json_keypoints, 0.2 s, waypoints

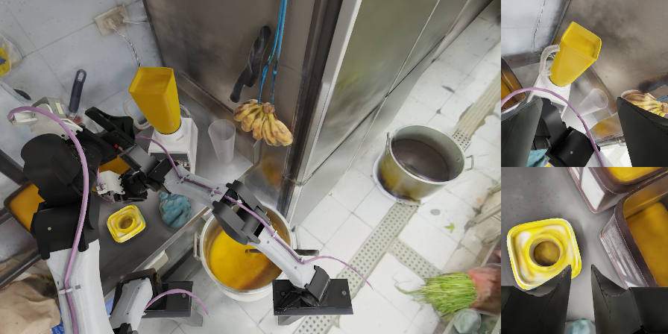R 274 341 106, -16 82 -55, 92 33 21, 22. L 279 246 450, 99 6 -13, 11 -87 47, 87. Camera -130 -43 963, 51 -1 -86, -2 -100 0
{"right": {"points": [293.9, 242.7, 172.4, 254.8, 334.0, 101.9, 293.7, 347.9, 110.9]}, "left": {"points": [159.8, 239.4, 465.2, 284.5, 199.5, 475.4, 272.7, 293.1, 424.9]}}

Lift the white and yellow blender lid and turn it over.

{"right": {"points": [283.1, 253.7, 153.9, 244.9, 344.4, 82.1, 283.9, 357.8, 90.6]}, "left": {"points": [160.3, 240.2, 464.5, 285.1, 200.3, 474.7, 273.2, 294.0, 424.2]}}
